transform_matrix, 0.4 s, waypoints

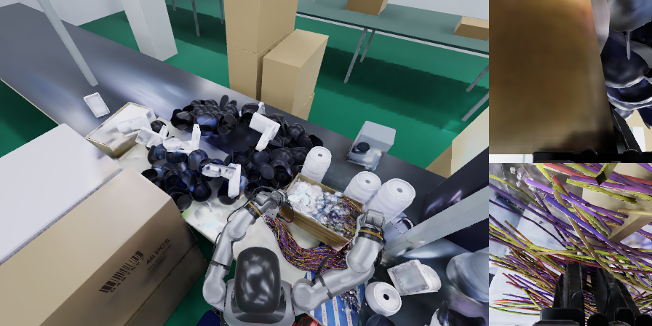R 280 -410 188, 35 -25 -90, 41 91 -9, 8. L 405 -115 176, 57 -41 -71, 56 83 -2, 8. Camera -89 29 1025, 62 4 -78, 5 -100 -1
right matrix: -0.840 0.413 0.352 0.280 0.342 0.907 -0.247 -0.410 -0.421 -0.088 -0.903 0.188; gripper: 0.008
left matrix: -0.595 0.564 0.572 0.405 0.387 0.825 -0.411 -0.115 -0.705 -0.024 -0.709 0.176; gripper: 0.008

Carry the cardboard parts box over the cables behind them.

right matrix: -0.840 0.421 0.343 0.295 0.352 0.903 -0.246 -0.414 -0.413 -0.086 -0.907 0.154; gripper: 0.000
left matrix: -0.586 0.567 0.579 0.414 0.385 0.824 -0.417 -0.116 -0.713 -0.021 -0.701 0.147; gripper: 0.000
